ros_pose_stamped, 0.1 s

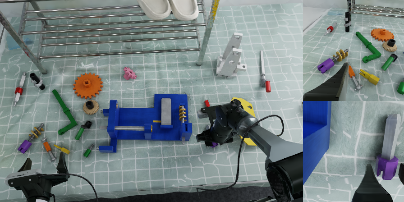R 232 -226 25, -10 -1 -99, 13 -99 0, 42. L 175 314 135, 93 10 -35, 12 -99 4, 95. Camera -8 -1 899, 43 -1 -90, -5 -100 -1
right_pose: {position: {x: 0.2321, y: -0.2262, z: 0.0251}, orientation: {x: 0.997, y: 0.063, z: -0.051, w: 0.004}}
right_gripper: {position: 0.0424}
left_pose: {position: {x: 0.1753, y: 0.3139, z: 0.1346}, orientation: {x: -0.820, y: -0.061, z: -0.568, w: 0.018}}
left_gripper: {position: 0.0952}

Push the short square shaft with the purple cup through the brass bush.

right_pose: {position: {x: 0.2310, y: -0.2265, z: 0.0230}, orientation: {x: 0.997, y: 0.063, z: -0.050, w: 0.004}}
right_gripper: {position: 0.0420}
